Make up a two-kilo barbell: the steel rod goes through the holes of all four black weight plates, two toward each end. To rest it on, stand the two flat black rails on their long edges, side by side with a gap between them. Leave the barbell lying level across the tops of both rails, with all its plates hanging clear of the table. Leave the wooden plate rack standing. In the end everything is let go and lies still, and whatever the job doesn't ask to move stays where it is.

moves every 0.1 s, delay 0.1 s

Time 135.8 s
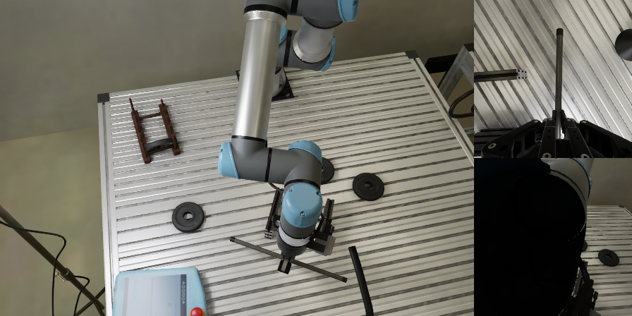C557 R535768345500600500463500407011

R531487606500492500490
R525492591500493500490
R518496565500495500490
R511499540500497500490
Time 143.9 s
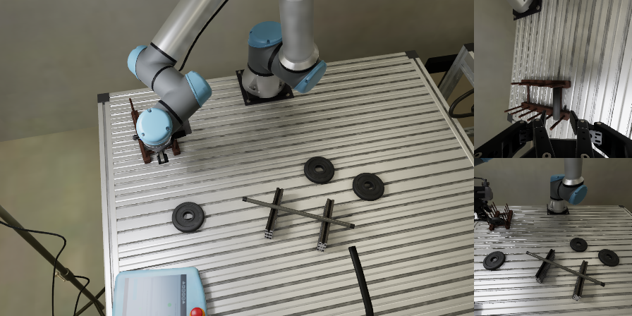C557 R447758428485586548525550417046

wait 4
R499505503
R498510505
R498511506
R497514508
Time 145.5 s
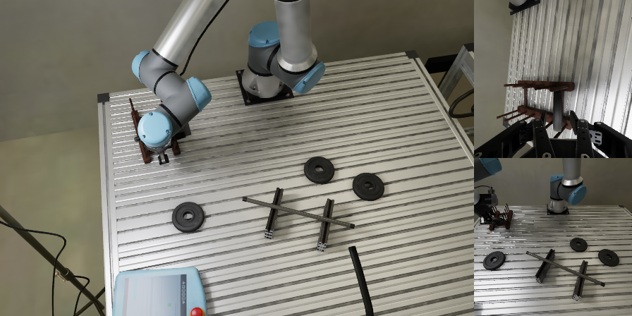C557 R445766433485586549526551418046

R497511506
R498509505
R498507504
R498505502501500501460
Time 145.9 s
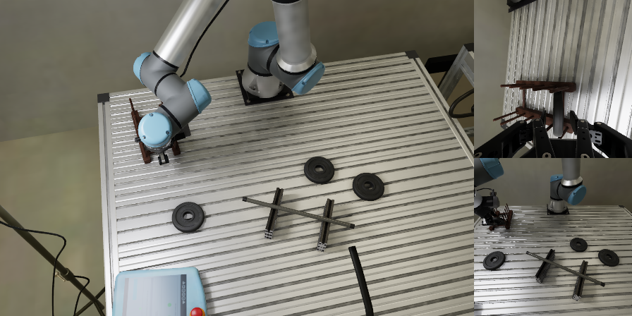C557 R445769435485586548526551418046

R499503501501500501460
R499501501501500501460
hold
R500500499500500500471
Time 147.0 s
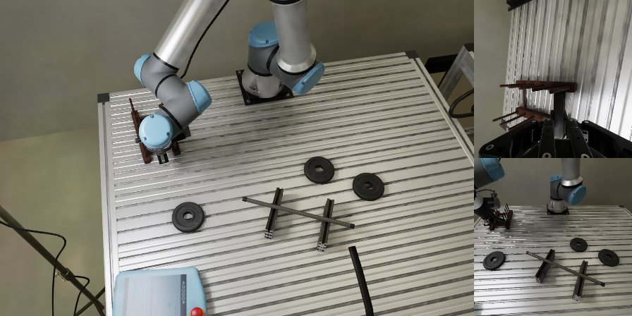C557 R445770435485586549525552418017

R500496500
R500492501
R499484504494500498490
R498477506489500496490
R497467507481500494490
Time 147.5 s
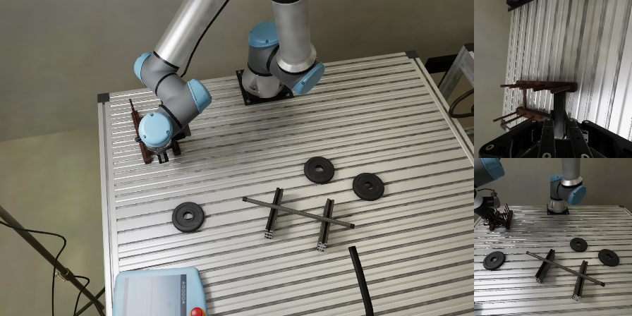C557 R445769435485587548526550417017

R497460508475500492490
R497451507471500491490
R497445507469500490490
R497440506468500490490
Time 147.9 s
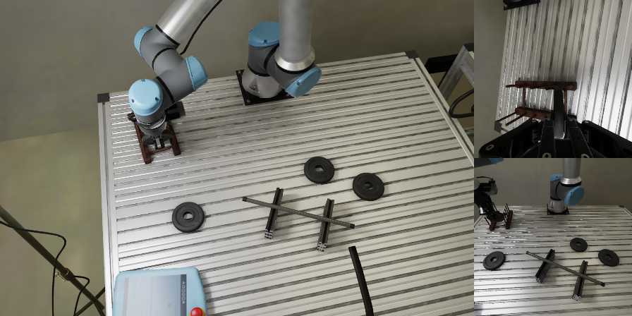C557 R444760437491595531528532410017

R498437507468500490490
R498450505476500493490
R498464503483500496490
R498477502490500498490
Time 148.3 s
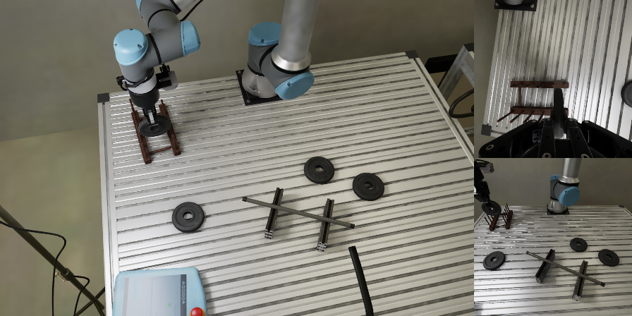C557 R444747439499600506529506405017

R498487501495500499490
R499493501
R499495500
R499497500
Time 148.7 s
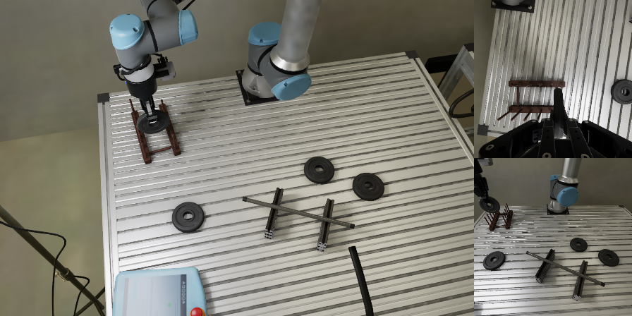C557 R444744439501600500529500404017

R499498500
hold
hold
hold
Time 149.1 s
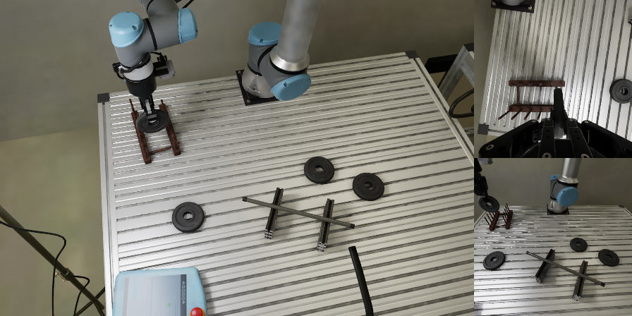C557 R443743439500600500529500404017

hold
R502501497
R506500486500497500490
R513498470500494500490
R522497450500490500490
R535495430500485500490
R550494412500481500490
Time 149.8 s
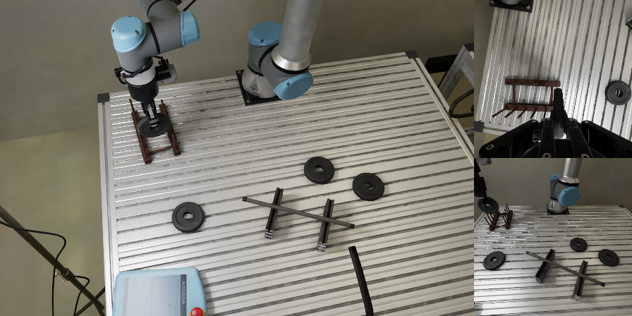C557 R446742433500600500534500406017

R568494397500478500490
R558495417500482500490
R573495410500480500490
R591496405500478500490
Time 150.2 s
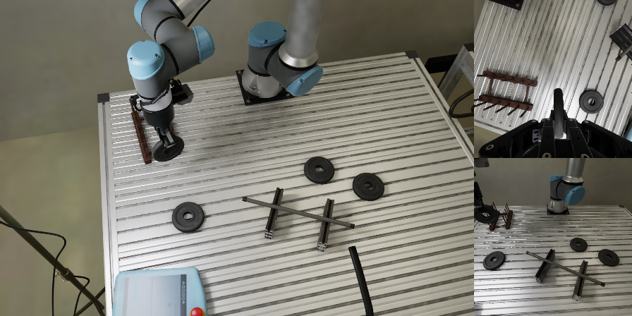C557 R458740411500600500548500412017

R577497424500482500490
R599497417500479500490
R621498415500477500490
R601499433501481500490
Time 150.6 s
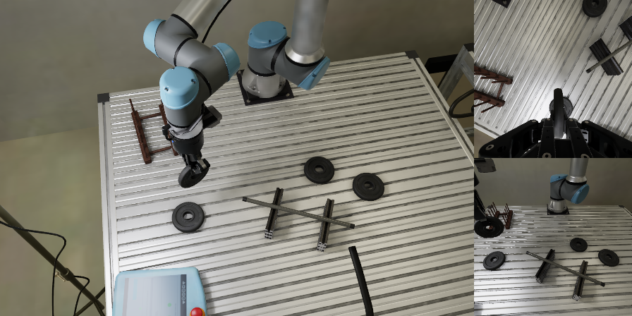C557 R478739390500600500562500422017

R624500431501478500490
R593501452501484500490
R618501451500481500490
R639502454500478499490
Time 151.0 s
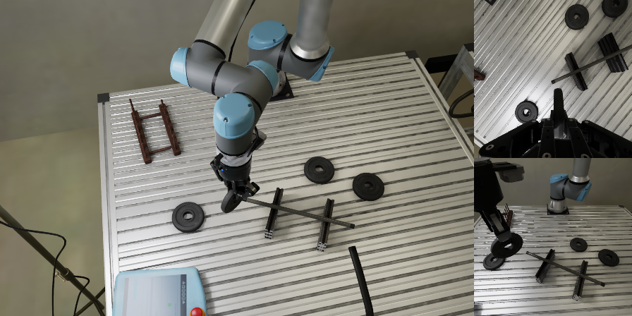C557 R504739373499600500575500433017

R617502465500482499490
R635503470500480499490
R600503482500486500490
R616503486501484500490
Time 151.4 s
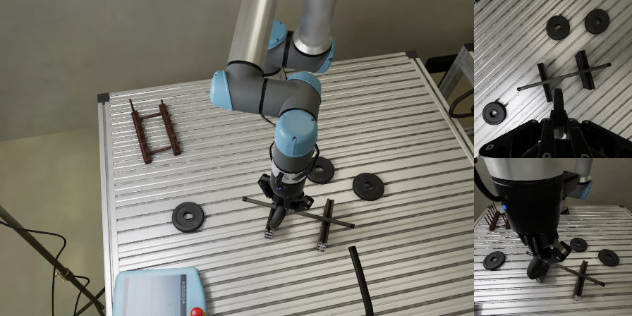C557 R533739363500600500584500446017

R626504493501483500490
R602504496501486500490
R607504502500485500490
R601505506500486500490
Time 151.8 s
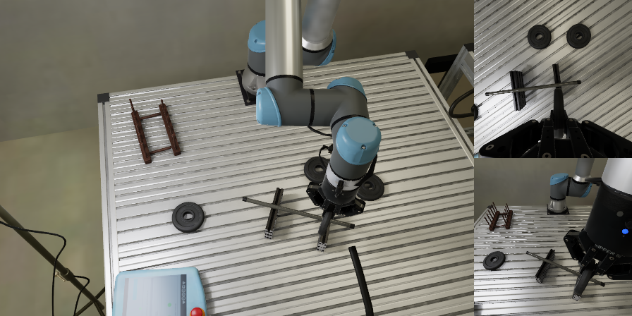C557 R561740359500600500591500458017

R593505509500487500490
R575504509500490500490
R551503507501493500490
R531502505501496500490
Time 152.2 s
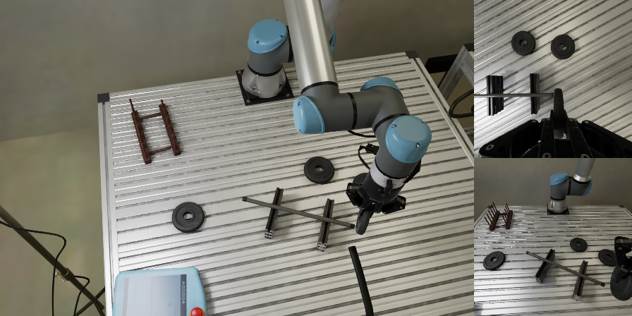C557 R582740360500600500595500468017

R516502503
R508502502
R504502501
R502502501
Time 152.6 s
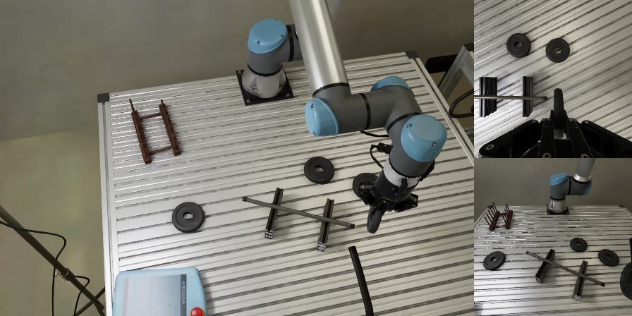C557 R588740361500600500595500470017

hold
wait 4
R499506500
R498512501
R497516501
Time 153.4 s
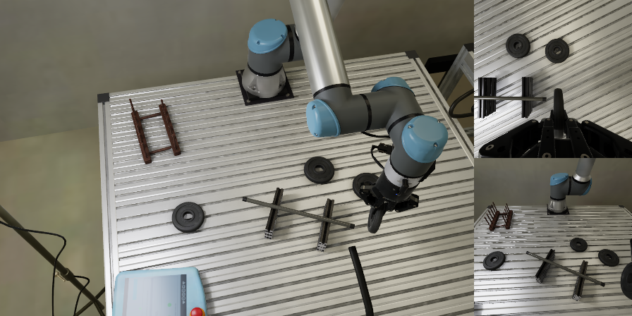C557 R588741361500600501595500470017

R496520501
R495522501
R495523501
R495524501
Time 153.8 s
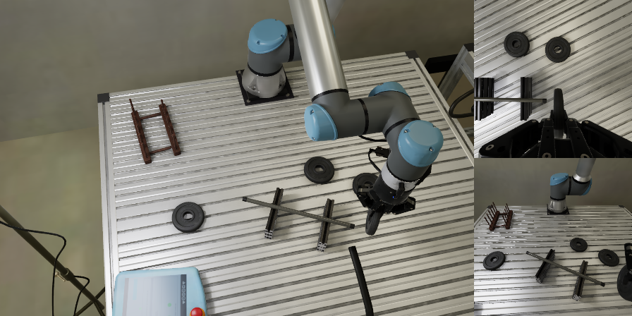C557 R588745362500600501595500470017

R495524501
R495524501
R495524501
R495524502
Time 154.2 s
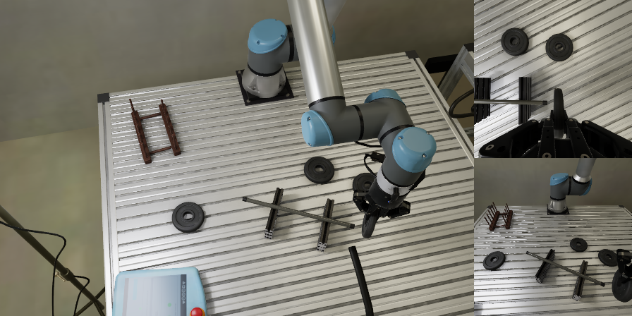C557 R587751362500600501595500470017

R495523502
R495524502
R495524501
R495524501
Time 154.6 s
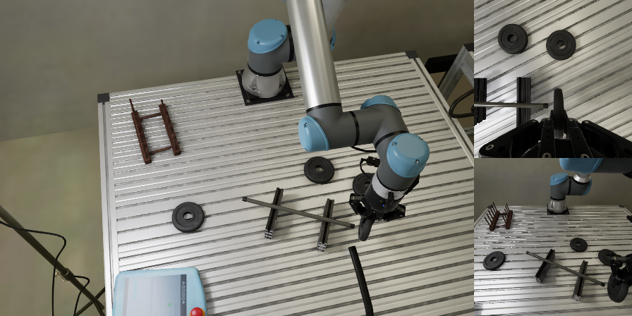C557 R586757362500600501595500470017

R492521502
R488519504
R487514504
R484510505
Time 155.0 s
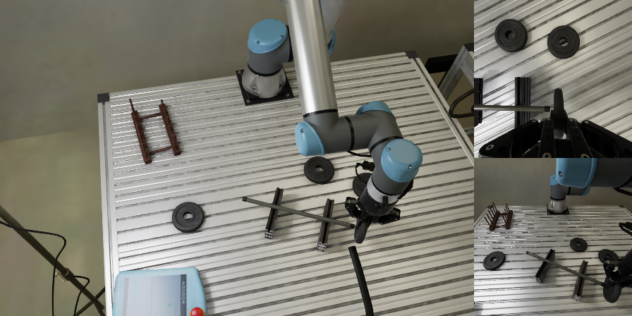C557 R584762363500600501595500470017

R482506505
R481502505
R483499504
R484499504
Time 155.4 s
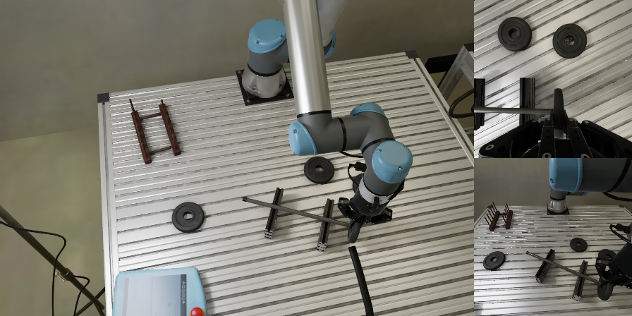C557 R581764364500600501595501470017

R485499504
R485498503
R486498503
R487498503
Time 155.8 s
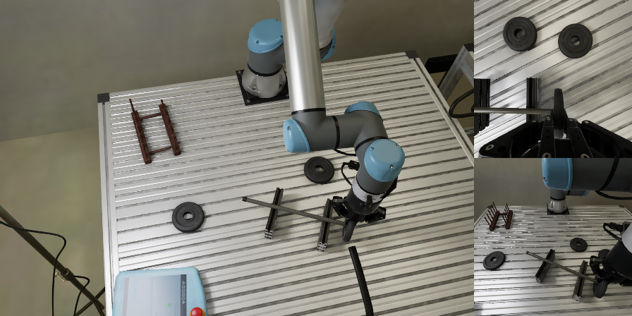C557 R577764365500600501595501470017

R488498503
R490498502
R491498502
R491498502
